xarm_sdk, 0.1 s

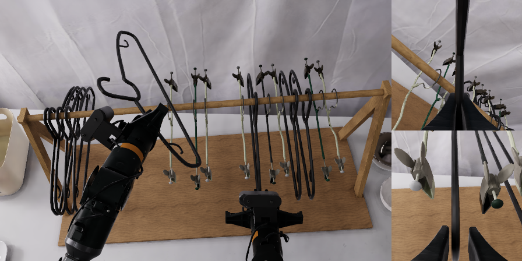R 392 -51 235, 90 5 -43, 6 -100 0, 18. L 452 184 449, 91 -7 -41, 27 -63 73, 3. Camera 10 -1 1075, 55 12 -83, 10 -99 -8
right.set_servo_cartesian([391.9, -51.2, 235.2, 179.5, -64.3, 3.7])
right.set_gripper_position(151)
left.set_servo_cartesian([452.0, 183.6, 448.8, 119.0, -33.3, 68.4])
left.set_gripper_position(23)

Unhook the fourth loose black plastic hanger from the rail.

right.set_servo_cartesian([393.0, -49.2, 235.6, 178.6, -64.2, 5.0])
right.set_gripper_position(0)
left.set_servo_cartesian([452.0, 183.6, 449.1, 119.0, -33.4, 68.4])
left.set_gripper_position(0)
